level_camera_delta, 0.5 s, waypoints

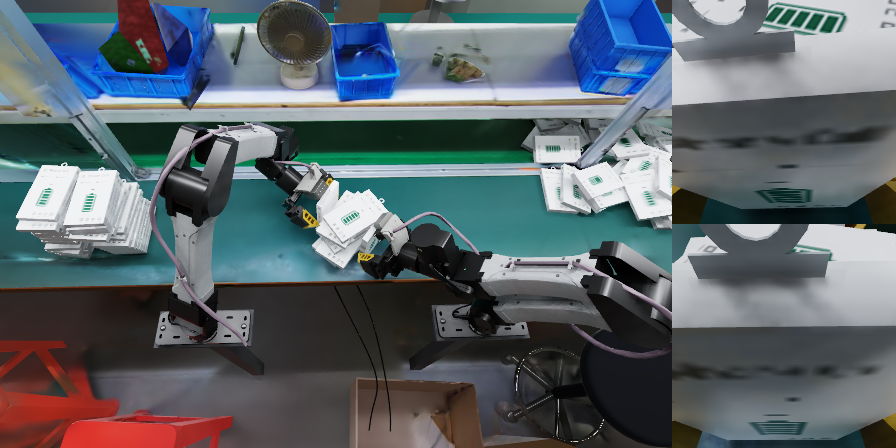R 101 775 366, -71 49 51, 59 0 81, 78. L -11 776 457, 76 50 -41, -50 6 -86, 80. Camera 843, 2 88 47, 100 -2 0

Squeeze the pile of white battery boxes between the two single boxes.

R502506501499501498482 L501504500501501501480
